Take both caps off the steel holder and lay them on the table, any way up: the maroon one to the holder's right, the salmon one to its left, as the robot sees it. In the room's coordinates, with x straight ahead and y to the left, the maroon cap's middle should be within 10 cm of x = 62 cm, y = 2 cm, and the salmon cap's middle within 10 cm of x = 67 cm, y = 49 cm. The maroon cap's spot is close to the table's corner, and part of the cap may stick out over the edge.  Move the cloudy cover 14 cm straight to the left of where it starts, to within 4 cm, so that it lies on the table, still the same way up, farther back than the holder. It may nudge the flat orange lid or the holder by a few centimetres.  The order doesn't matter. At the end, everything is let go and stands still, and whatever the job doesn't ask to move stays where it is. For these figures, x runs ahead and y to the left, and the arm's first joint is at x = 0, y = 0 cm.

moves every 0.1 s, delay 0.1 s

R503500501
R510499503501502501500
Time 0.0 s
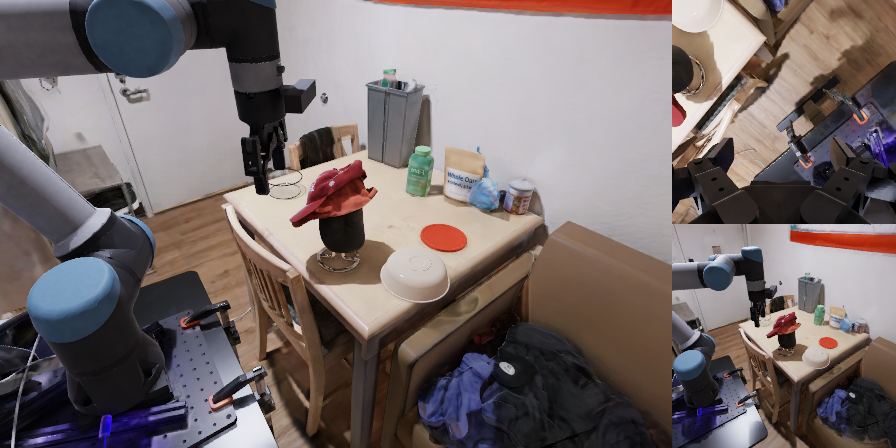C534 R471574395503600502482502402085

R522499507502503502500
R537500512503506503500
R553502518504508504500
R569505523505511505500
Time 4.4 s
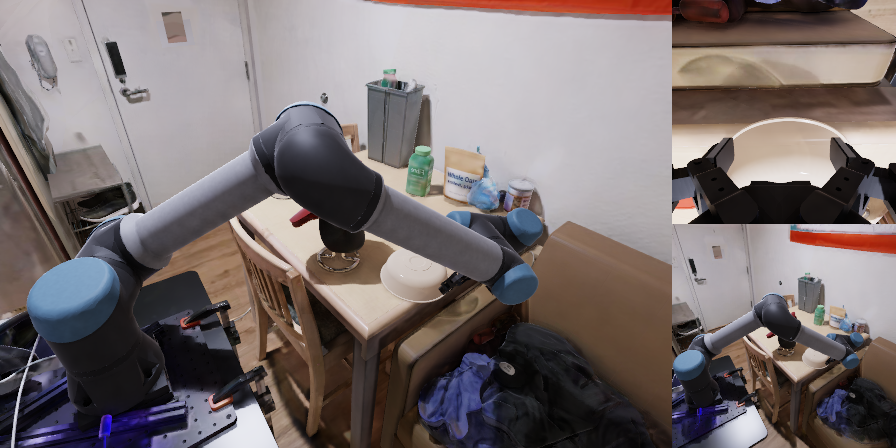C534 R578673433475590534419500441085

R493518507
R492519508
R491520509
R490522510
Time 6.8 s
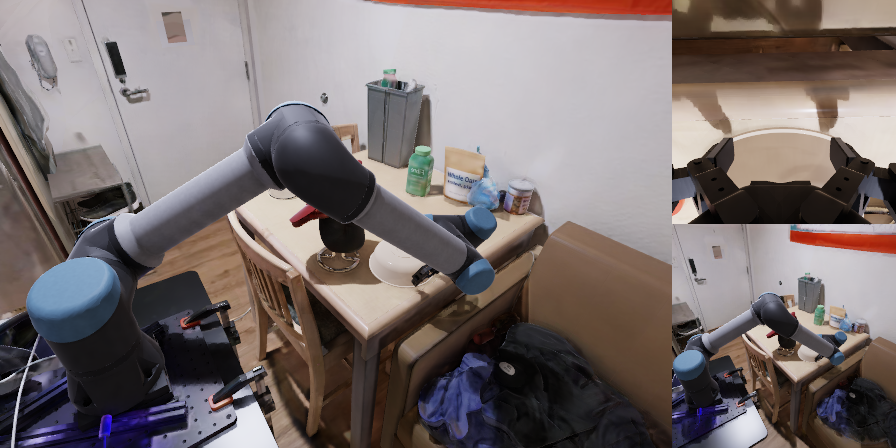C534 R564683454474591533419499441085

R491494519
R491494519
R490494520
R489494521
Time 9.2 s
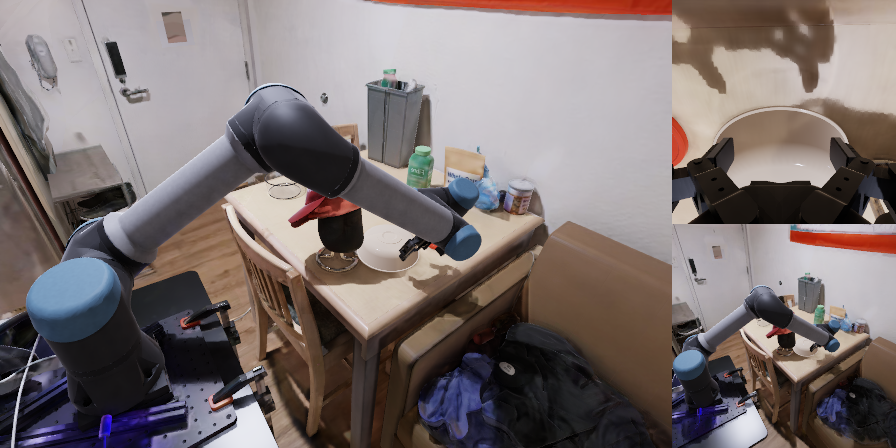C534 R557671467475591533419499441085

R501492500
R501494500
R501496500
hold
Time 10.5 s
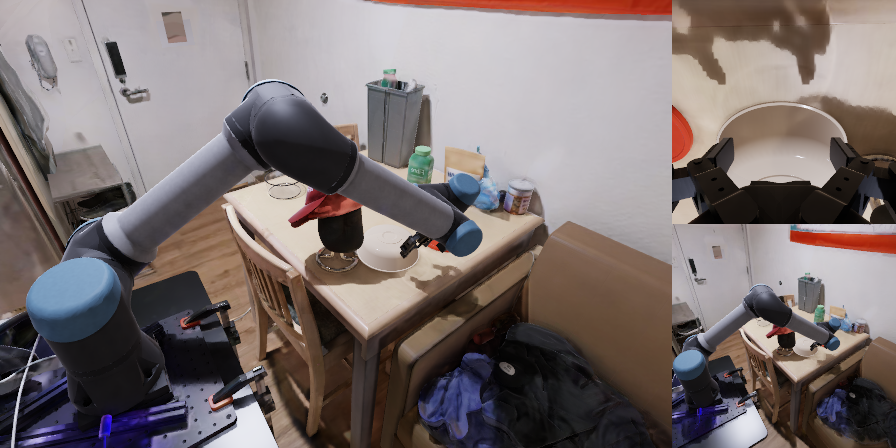C534 R557665467476592532418498443085

R485421511487513502494
R483413512486515502491
R487430510489511501490
R487428510489512501494
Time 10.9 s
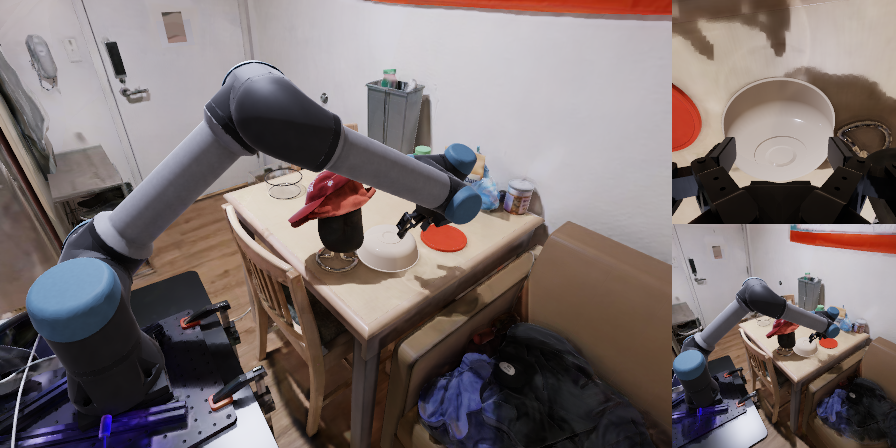C534 R553647469477594524412491453078

R485426512488512501493
R483419513487514501495
R477415518486515501493
R481432515489512501493
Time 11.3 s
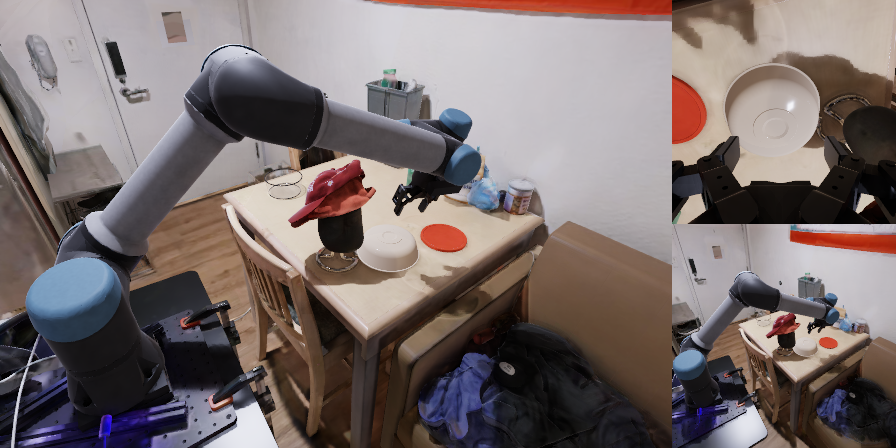C534 R550632472478596518409486462073

R477432518488512501495
R470434522487513501492
R463431527485515501494
R455431533484517501490
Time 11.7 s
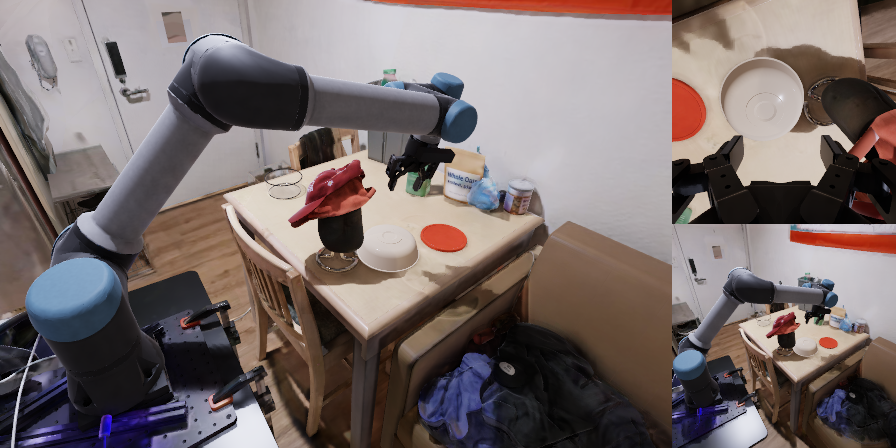C534 R544617476478597510405481474068

R463446527487514501491
R459447530487514501493
R456447532486514501490
R450443536485515501493
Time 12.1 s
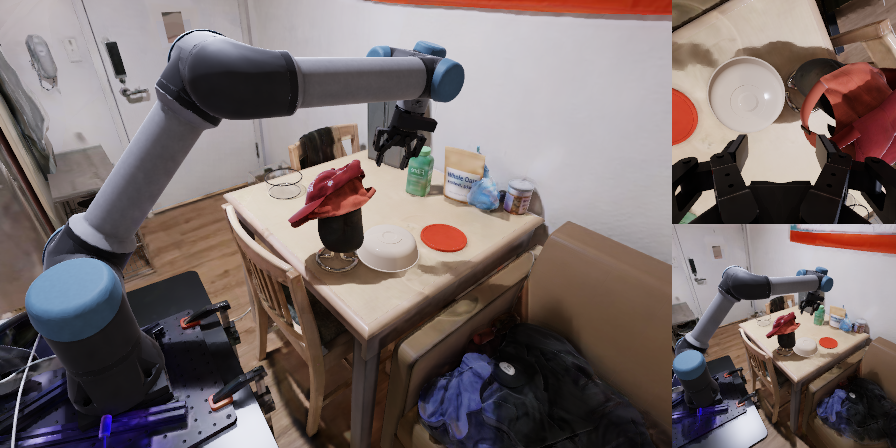C534 R533601484478597500403478490059

R460456530488512501495
R471471521491509501495
R482484513495505501500
R491494507497503501500
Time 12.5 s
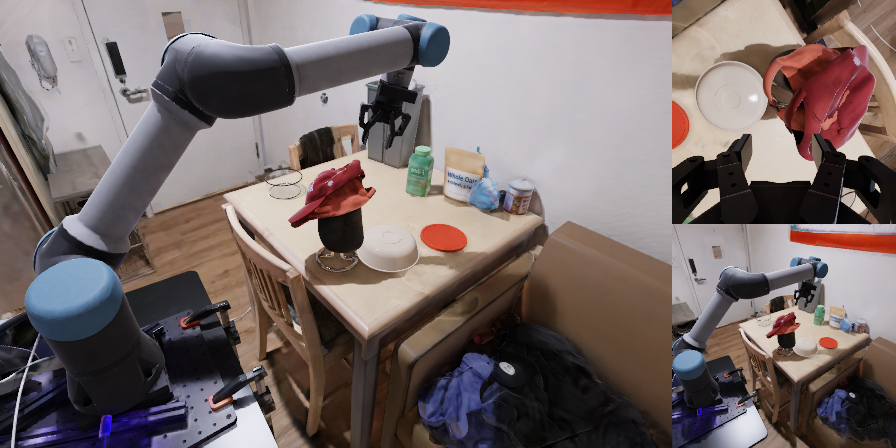C534 R525592490477597494403477500054

R495499504
R498501503
R499502502
R500502501
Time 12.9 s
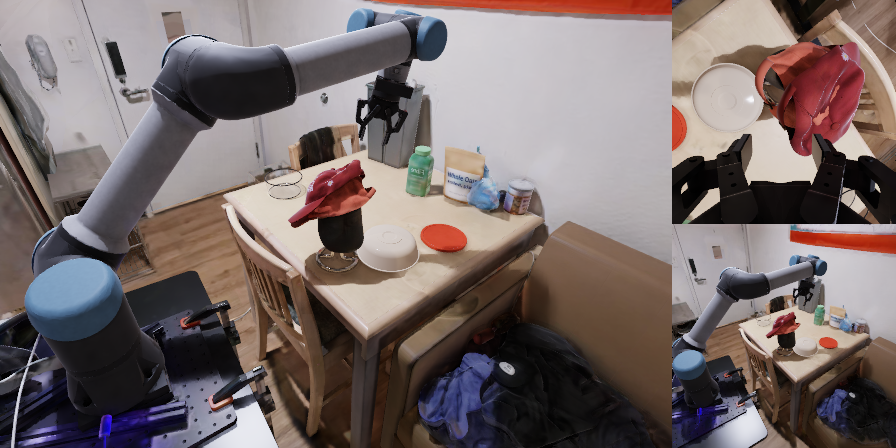C534 R524592490476597493403476502054

hold
hold
hold
hold
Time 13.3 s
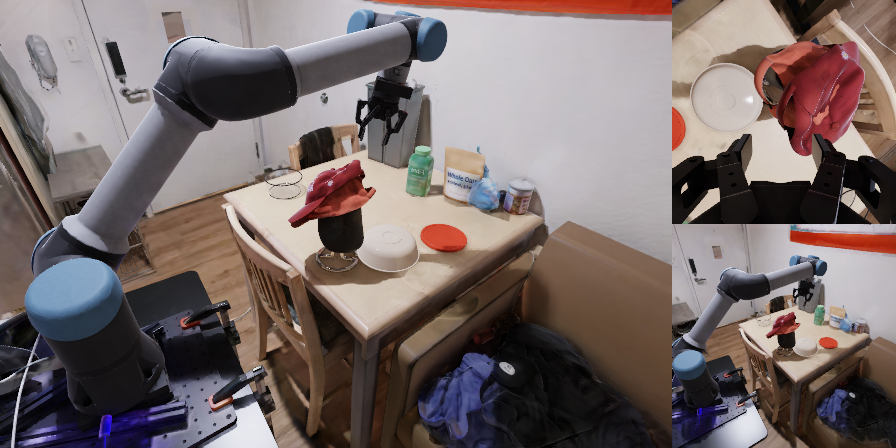C534 R524592491476597493403476502054

hold
R496504500500498499500
R492509501500497499500
R488512501500496499500
R486512502500496499500
R485512502501495499500
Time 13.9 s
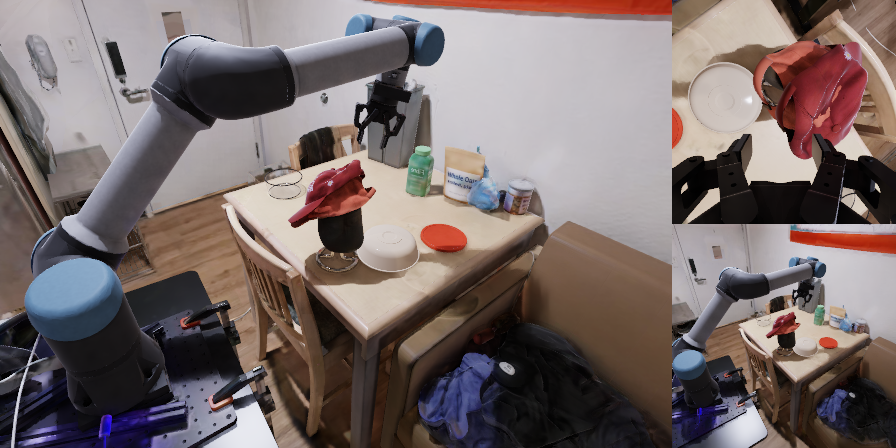C534 R522596491476597492403476499054

R485513502501495499500
R484513502501495499500
R485512502500495499500
R486512501500496499500
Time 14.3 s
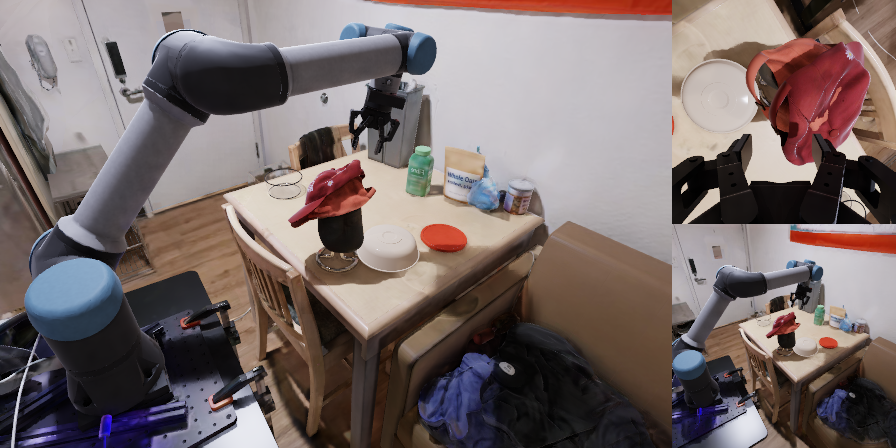C534 R519600491477597491403476495054

R488512500500497499500
R490511500
R491510500
R492509500
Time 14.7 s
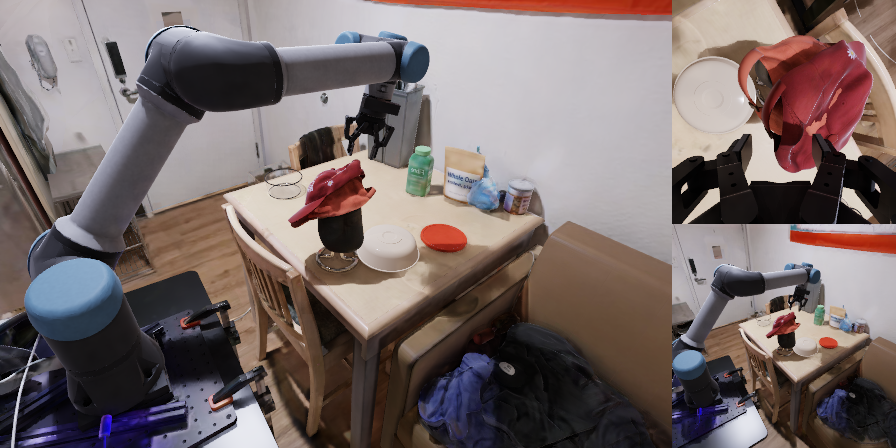C534 R516604491477597490403477493054

R494508500
R495507499
R496506499
R496505499
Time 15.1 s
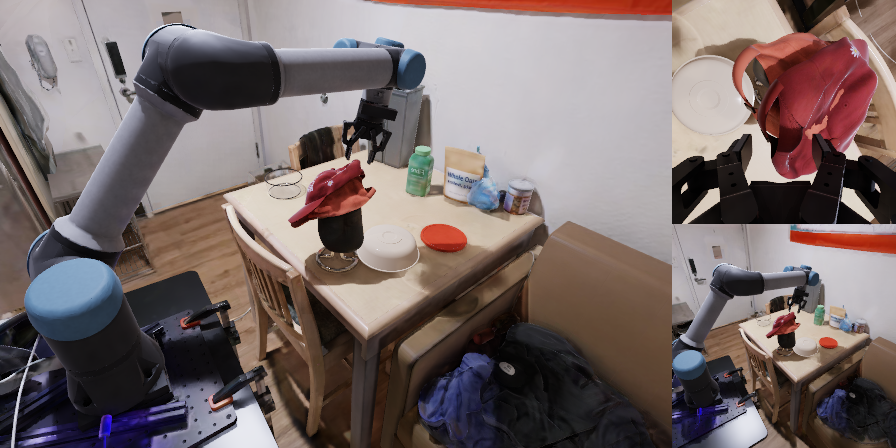C534 R515607491477597490403477493054

R497504499
R497503499
R497502500
R497502500
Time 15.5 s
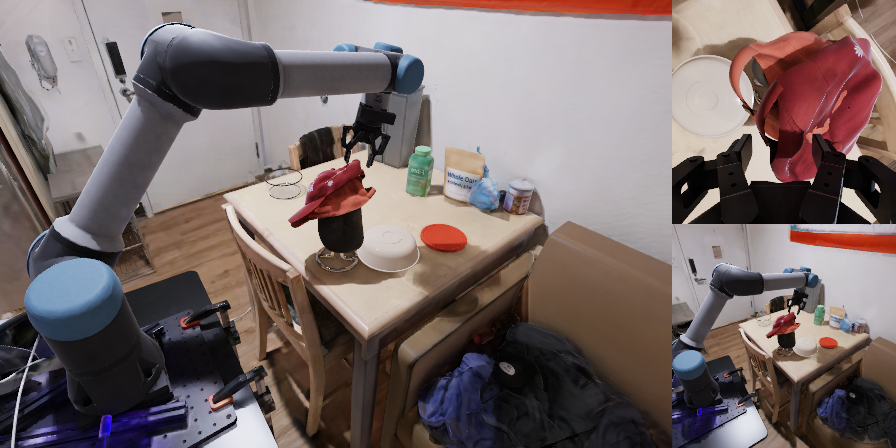C534 R515609491477597490403477493054

R497501500
R498500500
R498499500
R498498500
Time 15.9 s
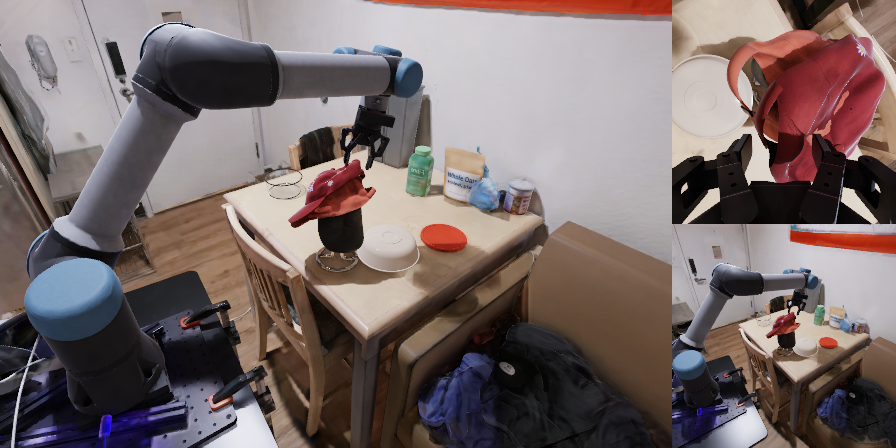C534 R514611491477597490403477493054

R498498500
R498498500
R498499500
hold
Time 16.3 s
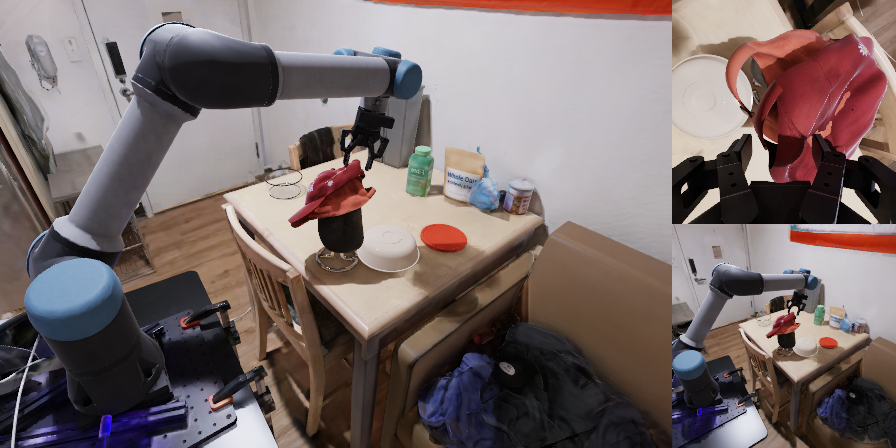C534 R514612491477597490403477493054

R498499500
R498499500
R498499500
R499499500
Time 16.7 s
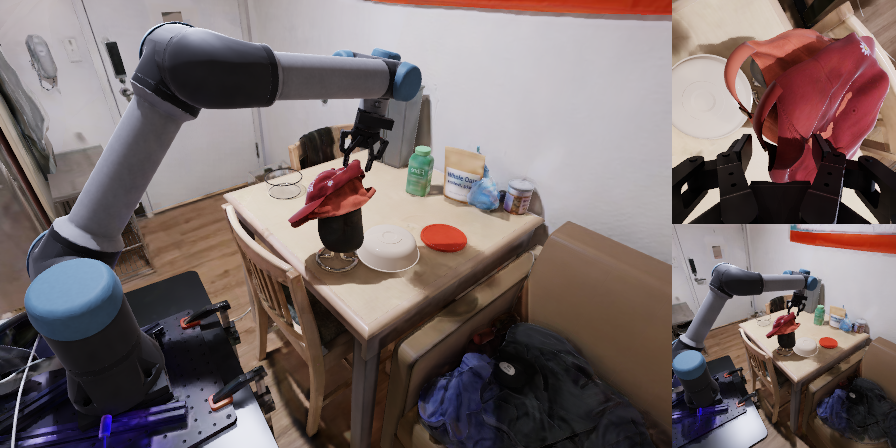C534 R514612491477597490403477493054

R499499500
R499498500
R499497500500500499460
R499496500500500499460
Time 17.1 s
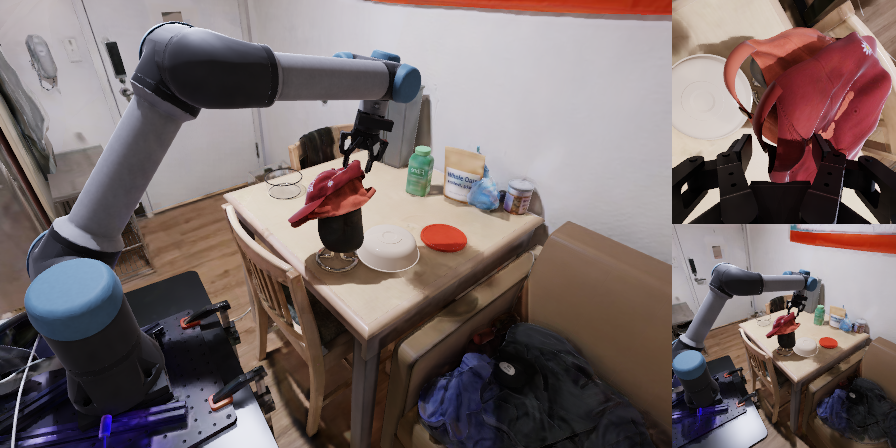C534 R514613491478597490403477493054

R499496500500500499460
R499496500
R499497500501500500460
R500499500500500500467
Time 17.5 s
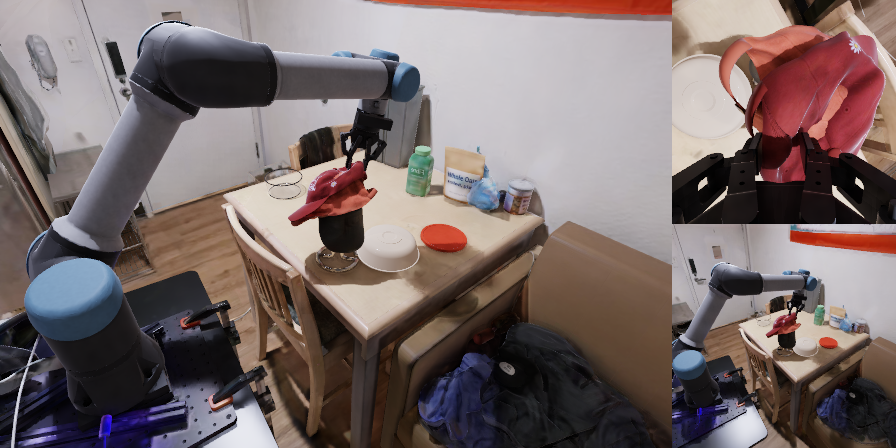C534 R513612491478597490403477493030

R500499500500500500470
R501499500500500500470
R501499499500500500471
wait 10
R493479503502496504490
R486459506505492508490
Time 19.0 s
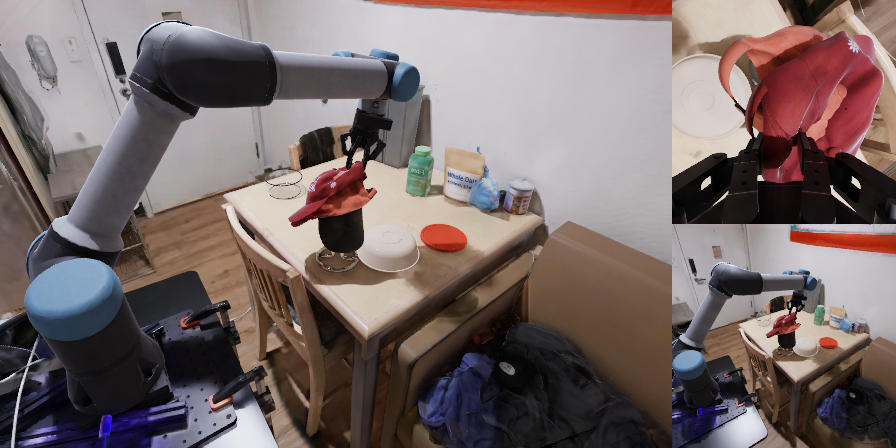C534 R513612491478597490403477492028

R483441499507489512490
R483428491508487514473
R491426474508487513475
R499428460508488512475
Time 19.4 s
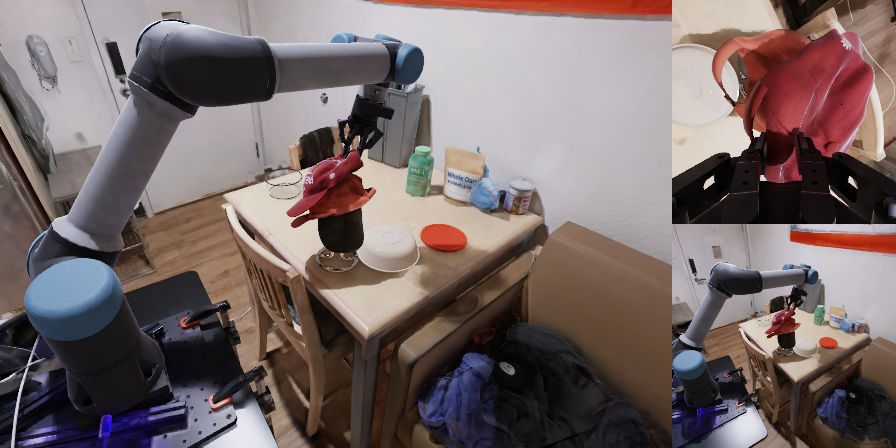C534 R509597489468594493408467481024

R507433447507489511476
R512438439506491510490
R515441435506491509490
R517443432506492509490
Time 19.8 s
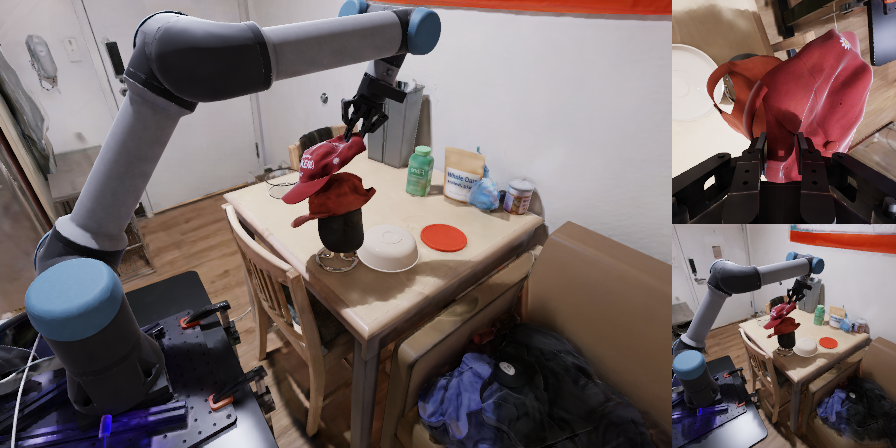C534 R511584478461592494412461472024

R518444431506492509490
R518444430506492508490
R518444430505492508490
R518445430505492508490
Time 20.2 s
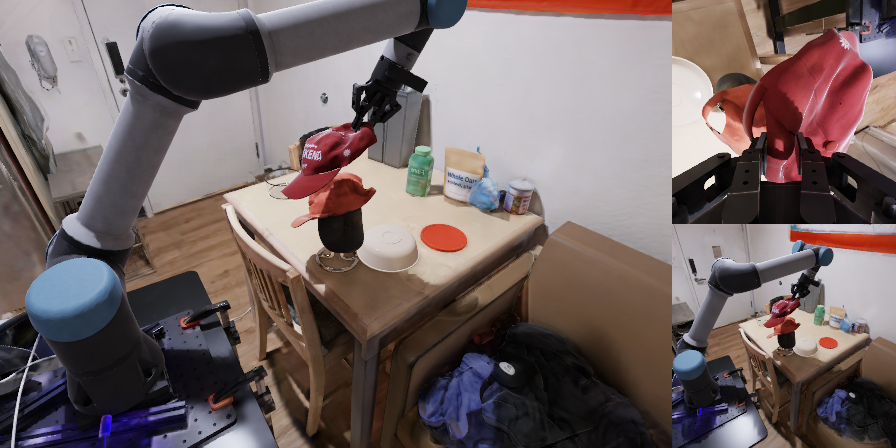C534 R515571461455589496418456464024

R518445430505492508490
R518445430505492508490
R514459446504494507490
R509473463503496505490
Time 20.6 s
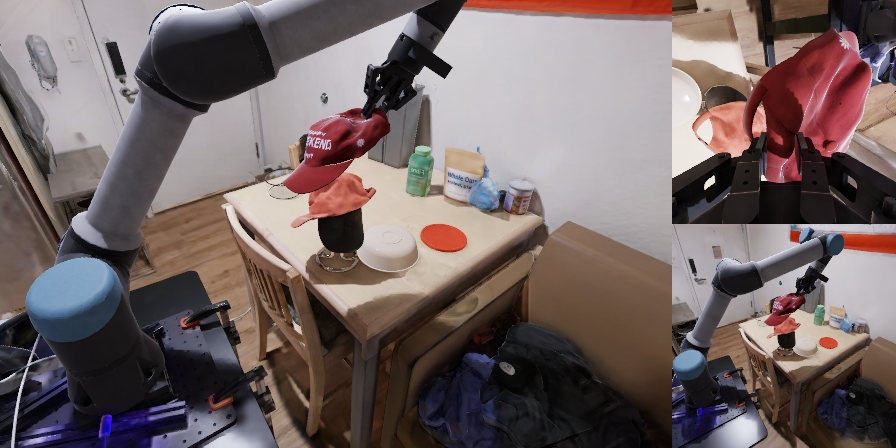C534 R519558445449586496423453457023

R505485479502498503490
R503494489
R502498495
R502500497
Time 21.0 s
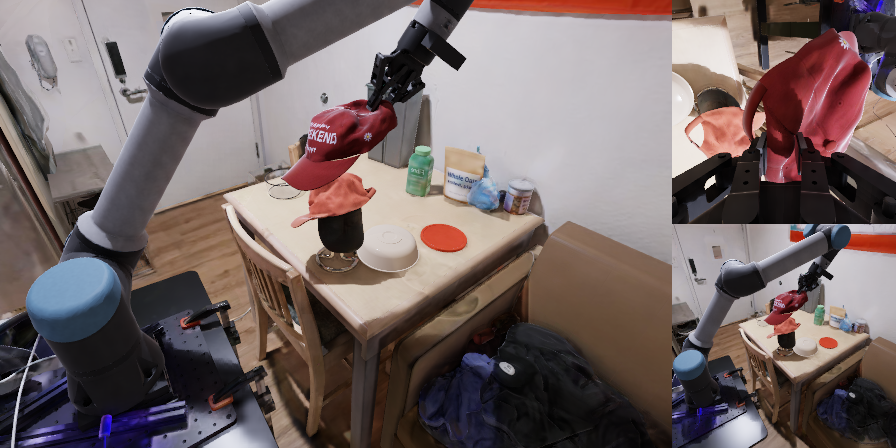C534 R520554440448585496425452455023

R502501499
R501501500
hold
hold
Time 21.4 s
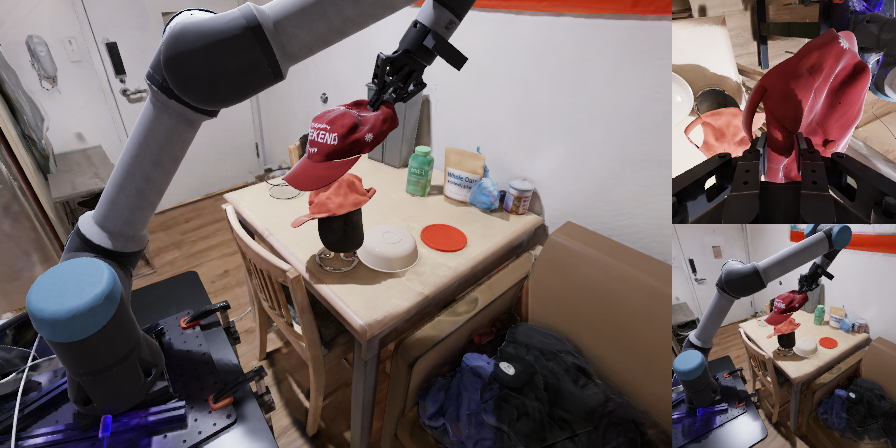C534 R521554439447585496425451455023

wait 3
R507511501500501501490
R525541503500502504490
R549585504501505509490
R571637502502508514490
R561622500502507513490
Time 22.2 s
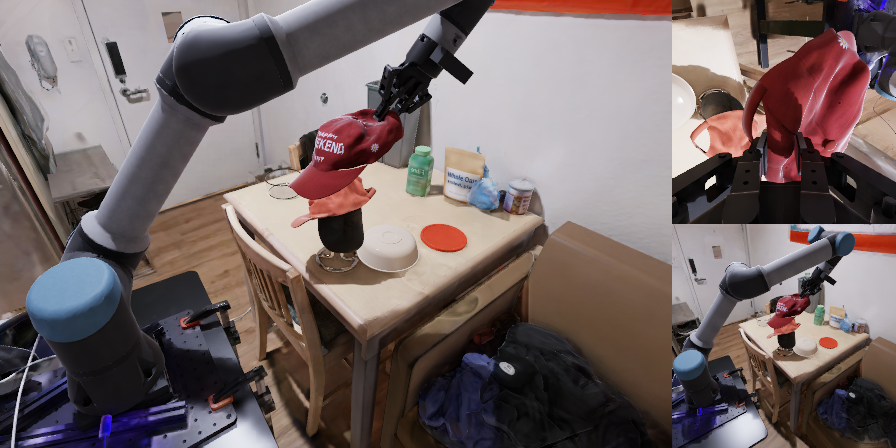C534 R528566440443582498426448457022

R545594499502505510490
R547622494503507512490
R534594494502505509490
R542640488503508513490
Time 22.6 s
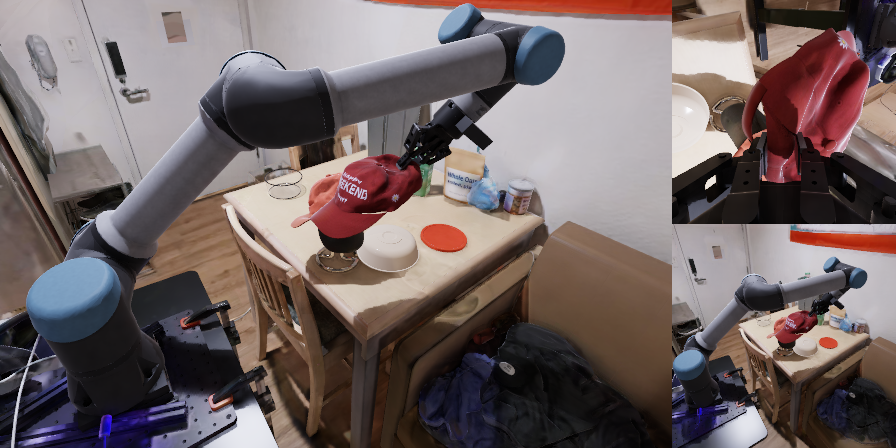C534 R541594440436576503429442460022

R531613489503507511490
R532648483504509514490
R522615485503507511490
R518636481503509512490
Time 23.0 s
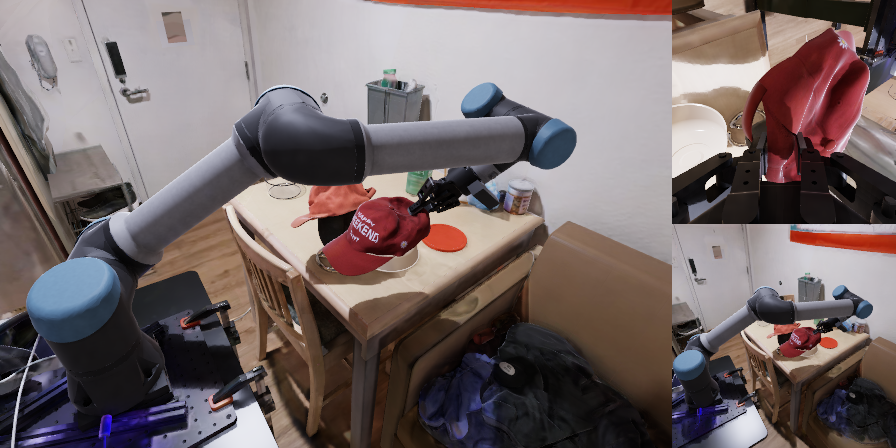C534 R549625437429569509433436462022

R511602485502506509490
R506608483503507509490
R502591485502506508490
R500568488502504506490
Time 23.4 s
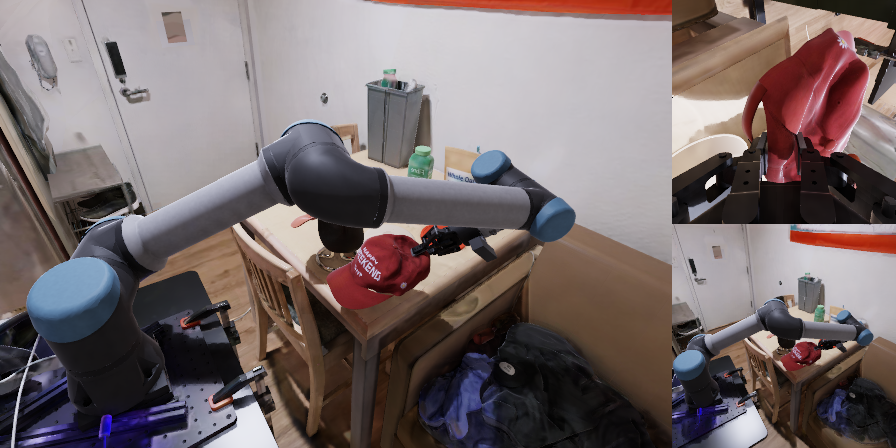C534 R552651433424563515436432465022

R499545492501503504490
R499525495
R499513497
R499507498
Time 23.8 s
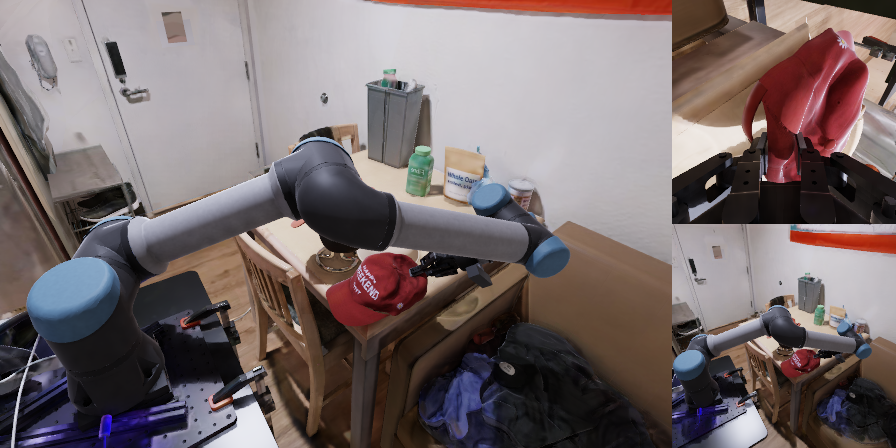C534 R552661432423561517437430466022

R500504499
R500502499
hold
hold
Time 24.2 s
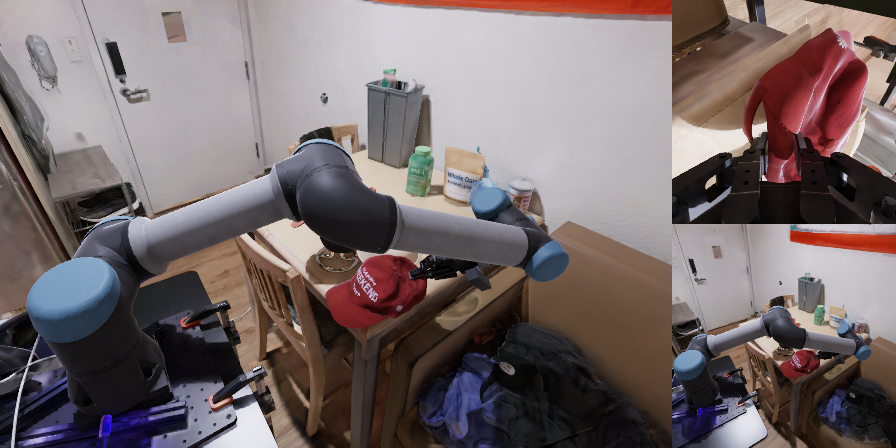C534 R552662431422561518438430466022

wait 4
R498501505500500499490
R496504510501501497490
R494507515501501496490
R493508519501502495490
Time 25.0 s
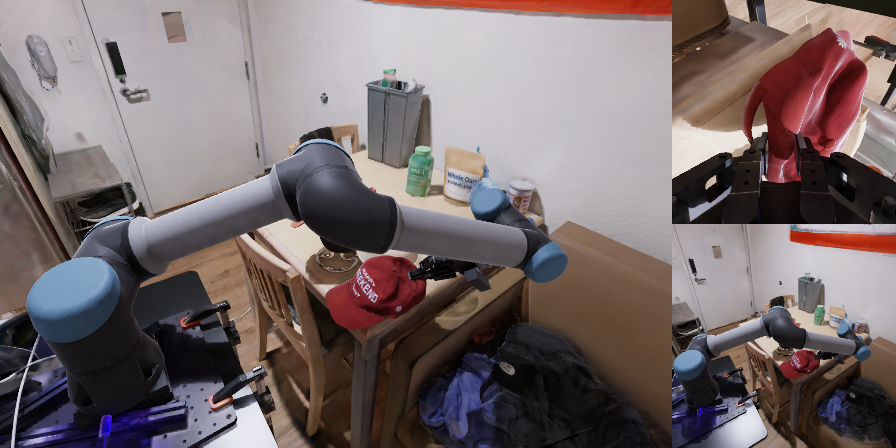C534 R551664432423561518437430466022

R494507519501501495490
R494507519500501496490
R494507519
R495505517
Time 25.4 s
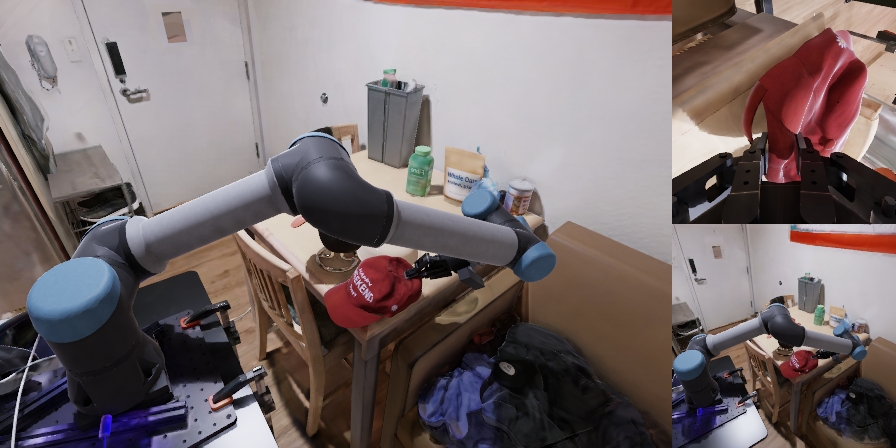C534 R550667437425563519434432466022

R495503514
R497501510500500499523
R498500507500500499523
R499499505500500500523
